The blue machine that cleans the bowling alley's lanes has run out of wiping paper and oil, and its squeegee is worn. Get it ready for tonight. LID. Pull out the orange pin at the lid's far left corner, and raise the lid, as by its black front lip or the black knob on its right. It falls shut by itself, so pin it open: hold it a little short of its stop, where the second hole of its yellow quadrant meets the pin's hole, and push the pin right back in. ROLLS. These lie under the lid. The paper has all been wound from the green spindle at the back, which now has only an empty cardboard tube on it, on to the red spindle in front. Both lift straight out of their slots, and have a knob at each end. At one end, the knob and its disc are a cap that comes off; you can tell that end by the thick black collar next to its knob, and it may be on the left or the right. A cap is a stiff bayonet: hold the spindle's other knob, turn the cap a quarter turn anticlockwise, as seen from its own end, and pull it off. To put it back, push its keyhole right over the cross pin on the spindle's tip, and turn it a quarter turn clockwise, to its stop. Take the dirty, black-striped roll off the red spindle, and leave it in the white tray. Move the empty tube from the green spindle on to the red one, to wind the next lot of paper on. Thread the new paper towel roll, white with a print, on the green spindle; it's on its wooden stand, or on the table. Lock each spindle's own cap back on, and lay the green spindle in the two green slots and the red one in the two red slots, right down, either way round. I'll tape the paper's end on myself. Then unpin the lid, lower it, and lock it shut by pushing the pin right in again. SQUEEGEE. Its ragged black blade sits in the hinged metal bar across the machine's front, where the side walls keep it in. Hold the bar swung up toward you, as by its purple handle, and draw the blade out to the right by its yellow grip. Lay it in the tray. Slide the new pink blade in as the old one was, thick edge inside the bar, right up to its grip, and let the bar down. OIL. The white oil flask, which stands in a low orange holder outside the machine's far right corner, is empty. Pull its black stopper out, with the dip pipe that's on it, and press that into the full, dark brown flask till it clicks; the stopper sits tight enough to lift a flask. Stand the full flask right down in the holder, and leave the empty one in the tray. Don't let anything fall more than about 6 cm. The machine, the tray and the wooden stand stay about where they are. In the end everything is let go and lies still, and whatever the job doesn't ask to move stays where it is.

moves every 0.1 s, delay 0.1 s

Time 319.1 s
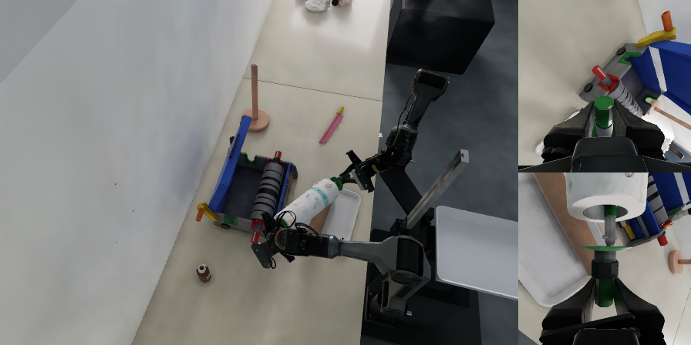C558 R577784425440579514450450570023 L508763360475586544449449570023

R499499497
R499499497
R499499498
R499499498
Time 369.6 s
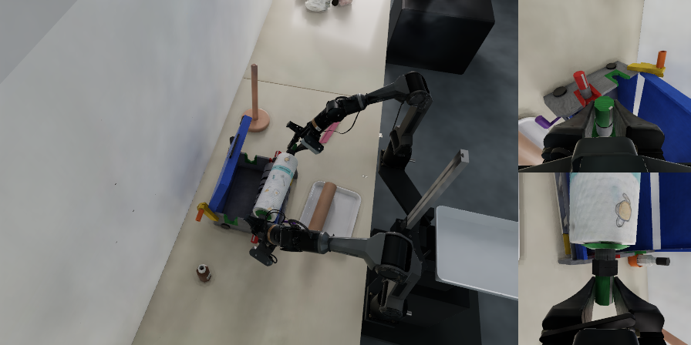C558 R529775452442581491421447530023 L498770368460579546424443532023

R460492516502492501490 L481503510504490502490
R462492514502493502490 L480501510504491503490
R461495512501495504490 L473501510504494505490
R459498511501497505490 L466502510503496507490
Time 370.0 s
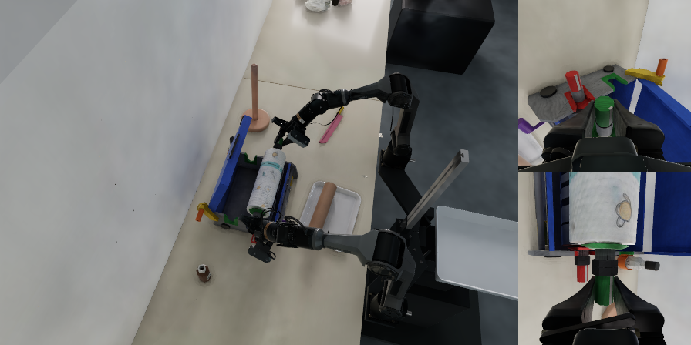C558 R517775458443582489418446521023 L494773371457578545421444523023

R461500509501498506490 L465502510503497508490
R465503507500499504490 L466504508502498506490
R469504506 L468505506501498504490
R472504504498500502490 L471505505501498502490
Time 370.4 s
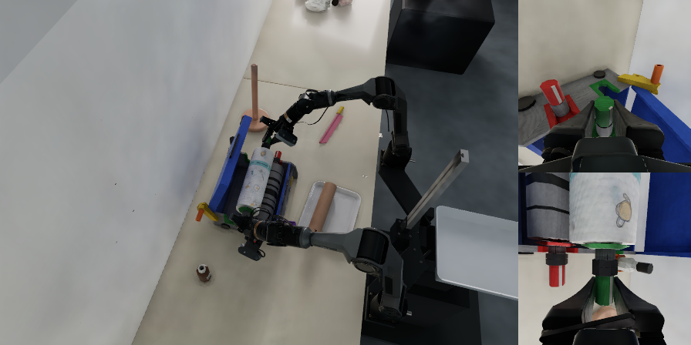C558 R506778462441580490419444518023 L484777375454576545422441520023

R479502501 L477502502
R483501500498500499490 L482502501500499500490
R487500498 L486501501
R488500498497500498490 L488500501500499499490
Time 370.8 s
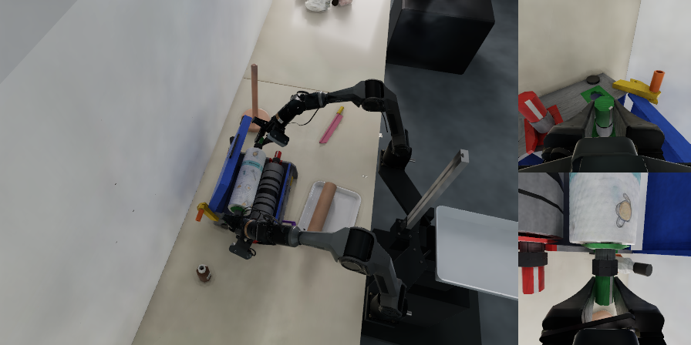C558 R499782464442581490419444518023 L478781377454576545422441520023

R490499498 L489500500
R491499498498500499490 L490500500500499499490
R492499498498500499490 L490500500
R492499498 L491500501500499499490
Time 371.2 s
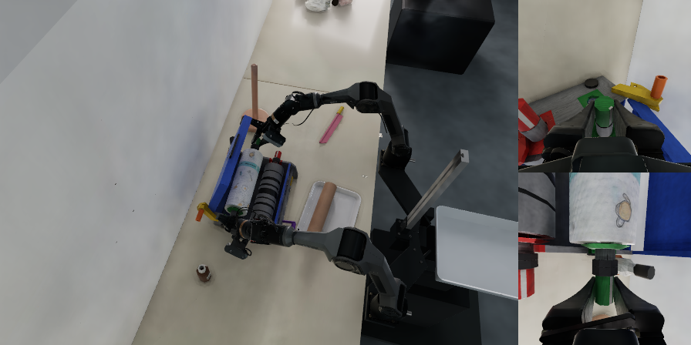C558 R496784464444582488418446518023 L475782377456578545420443520023

R493498498498500499490 L492499500
R495496498 L494498499
R497494498 L496496499
R498493497 L496494499
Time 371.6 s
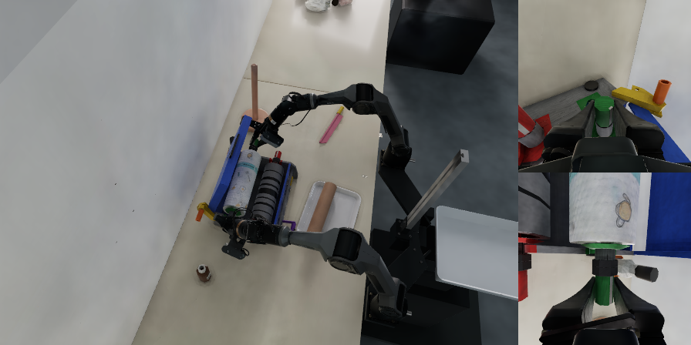C558 R495785464445583488417448519023 L474784377457579544419445521023

R498492497 L496494499
R498492497 L496494498
R498492497 L497494499
R499493497 L498495499
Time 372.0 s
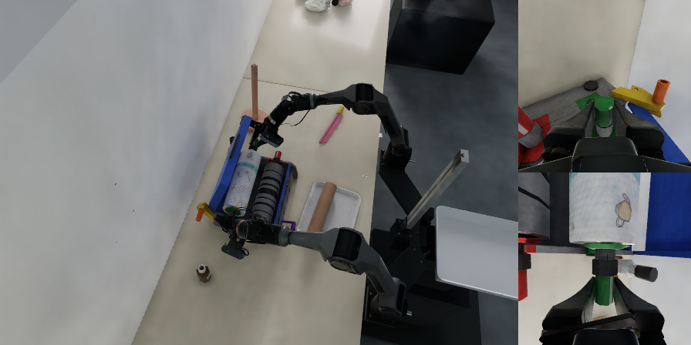C558 R494785464445583488417448519023 L473784377457579544419444521023

R499494497 L498496500
R499495498 L498497500
R499496498 L498497500
R500497499 L499498499
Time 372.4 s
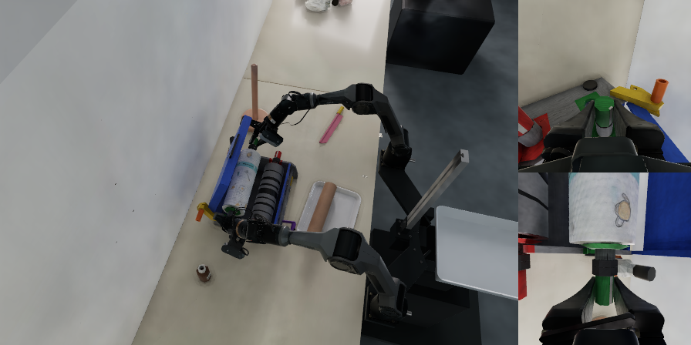C558 R494784464445583488417448519023 L473783378457579544420444520023

R500498499
hold
hold
hold
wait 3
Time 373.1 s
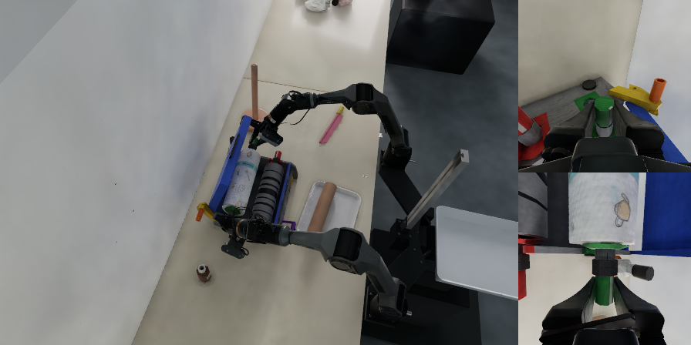C558 R494784464445582487417448520023 L473783377456578544420444520023

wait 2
R502504497500500499490 L499504499500500499490
R504507494500500497490 L498507497500500498490
R503512495499500495490 L499512497499500496490
R503517497499500494490 L499517498499500494490
R502521498499499492490 L499522498498500492490
R502525498499499491490 L500525498498500490490
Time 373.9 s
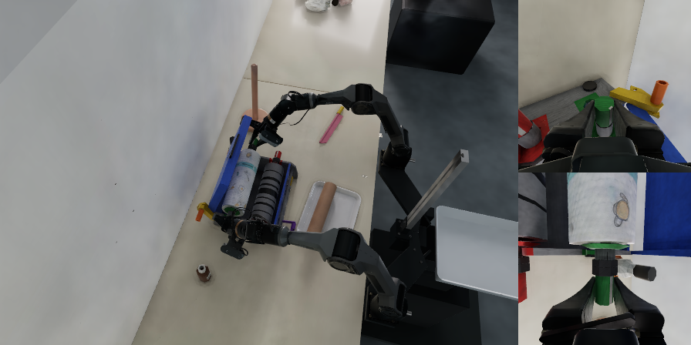C558 R494785464446583487416450522023 L473784377458579544419445520023

R502525498499499491490 L501525498498500490490
R502524498499499491490 L501524498498500490490
R502519498500499493490 L501519498498499492490
R502516499500499494490 L501516498498499493490
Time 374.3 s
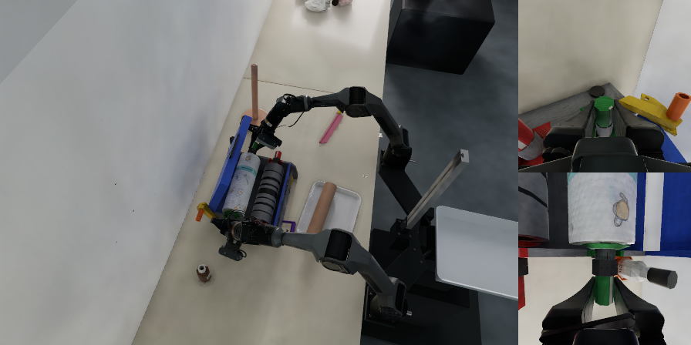C558 R494791464453587485413457523023 L472790377464583543415452522023

R502515499500499495490 L501515499499499494490
R502516499500499494490 L501516499499499493490
R502514499500499495490 L501514499499500494490
R502514499500499495490 L501514499499500494490
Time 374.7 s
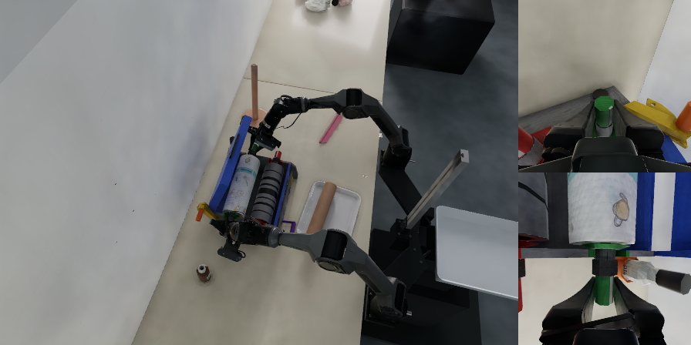C558 R494794464456589485411460523023 L472793377467585541413456522023

R501514499500499495490 L500513498499499494490
R501513499500499496490 L501513498499499495490
R501511499500499497490 L501510498499499496490
R501509499 L501508498500499497490
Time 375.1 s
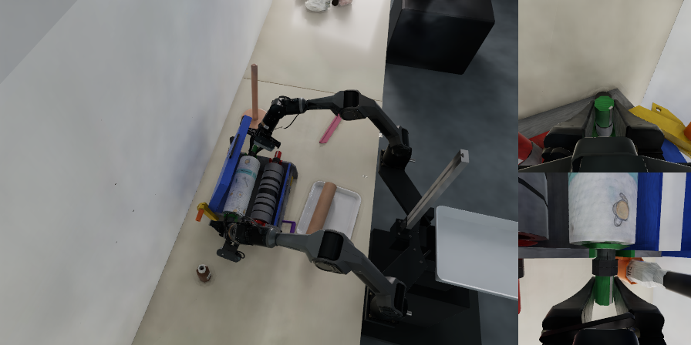C558 R494797464459590484410464523023 L472796377470586541412459522023

R501508499 L501506498
R501507499 L500506498
R502507500 L501506499
R502507500 L501506499
R501505499 L500504499
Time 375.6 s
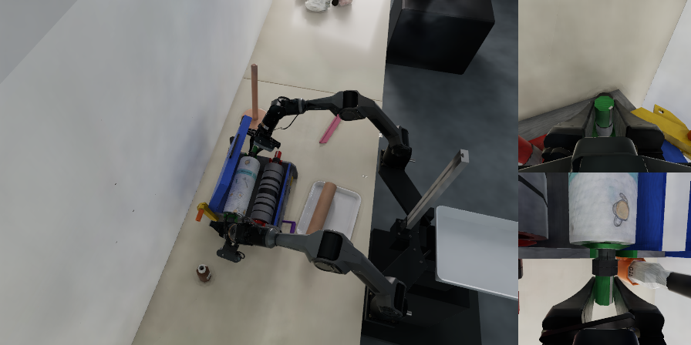C558 R494797464460590484410464523023 L472796377471587541411459522023

R501504499 L500503499
R501504500 L501503499
R501503499 L500503499
R501503499 L500503499
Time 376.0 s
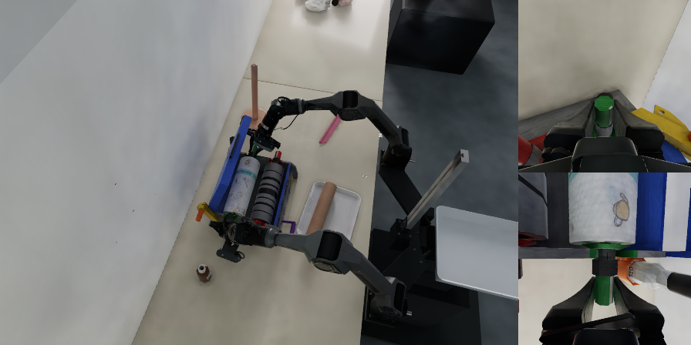C558 R494797464460590484410464523023 L472796377472587541411460522023

R501503500 L500502499
R501503500 L500502499
R501503500 L500502499
R501502500 L500502499
R501502499 L500502499
R501502499 L500502499
R501502500 L500502499
L500502499
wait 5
R501501500500500499522 L500501499500500499522
R501501499500500499522 L500501499500500500522
R500501500500500500518 L501501500499501500518
R497493504 L504498503497507502500
R496491505500501503500 L506497504496508502500
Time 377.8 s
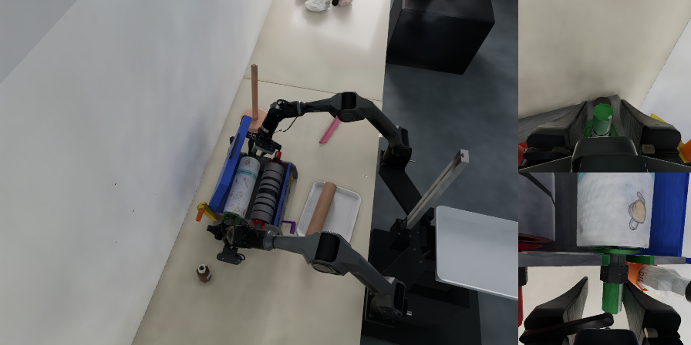C558 R495801462464592483408468522044 L471798376471586541408462514044

R496491504 L505497504497507502500
R497491502 L504497503497505501500
R502480505 L507488498498504501500
R508470508 L510478494
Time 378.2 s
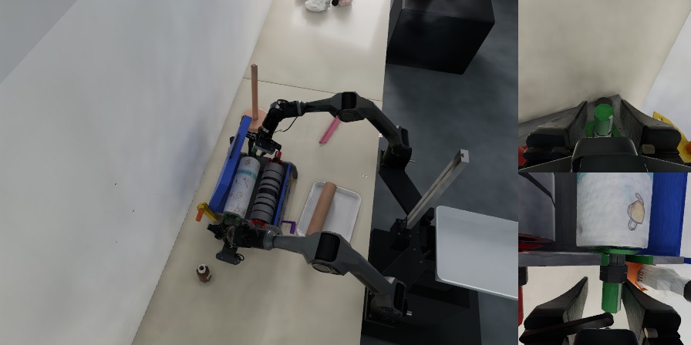C558 R495800462463591483408467522044 L471798376471587540410461519044

R515469519501499501500 L513471489
R520474528 L515471487501500500500
R518484526 L513480488
R520489528500498500500 L514482486502499501500
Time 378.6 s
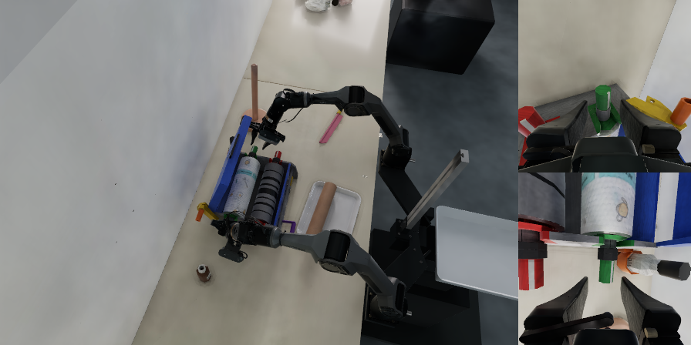C558 R499790468461591484409465521044 L475788375471586541411459522044

R522490529499497500500 L517481486504499502500
R523490528499497501500 L517480487505499503500
R529487518 L519478491504498505500
R535484506499499502500 L525479493503497506500
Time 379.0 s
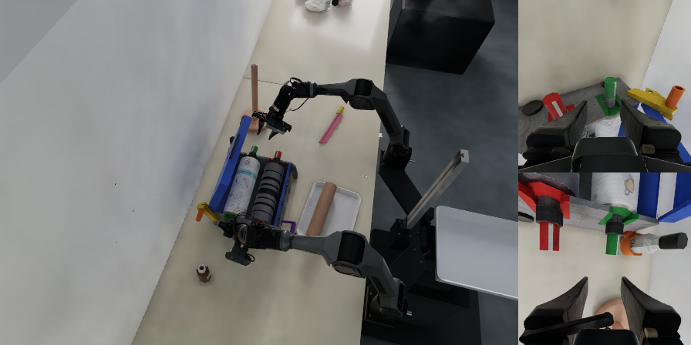C558 R506787477461591483408464519044 L481782371470585544412458523044

R531485499499499503500 L523483495502497505500
R527487489499500504500 L524490496500497504500
R525489481499501504500 L527496497498498503500
R526491474499501503500 L530500496497498502500
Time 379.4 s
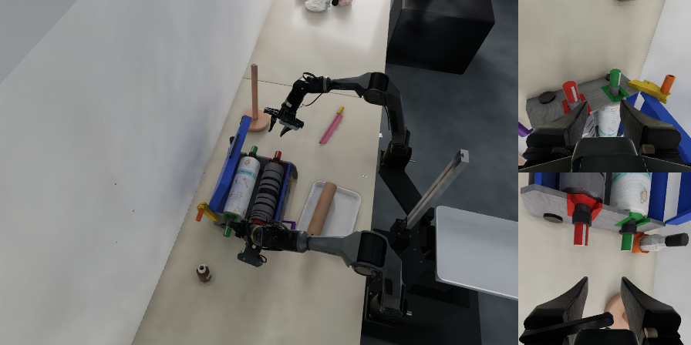C558 R519782476460590482409463519044 L491776369465583543414453521044

R517500471500501504500 L523510496497497501500
R509508471500501505500 L514517497497497500500
R503513475501502505500 L508521498497497500500
R500512480501502505500 L506519498497497500500
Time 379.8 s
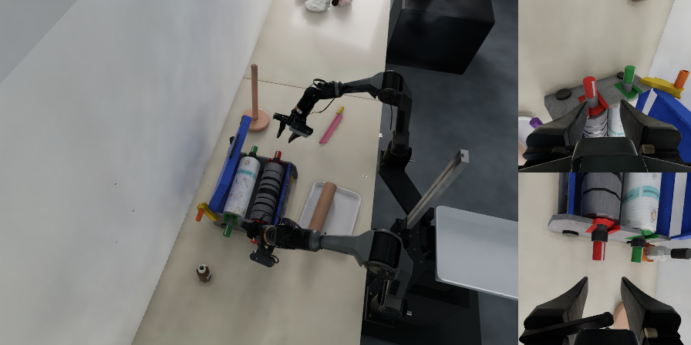C558 R524782467457588482410460518044 L498779368465585540414454523044

R498507488500502504500 L503513498498497500500
R496505491500503503500 L501511499
R495505493500503502500 L500511499
R495506493500503502500 L500512499499498500500
